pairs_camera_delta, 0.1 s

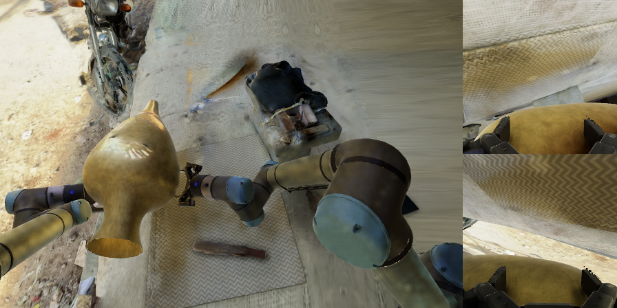R -198 107 891, -75 2 66, -16 96 -21, 88. L -414 128 915, 90 -10 43, -25 -91 33, 87. Camera 925, -14 -58 -80

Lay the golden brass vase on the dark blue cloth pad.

R: position x=-1 y=-11 z=-15 rotation rx=+1.4 ry=-0.9 rz=-0.2 grip=-1 | L: position x=+3 y=-11 z=-11 rotation rx=+1.3 ry=-0.1 rz=-0.1 grip=-1
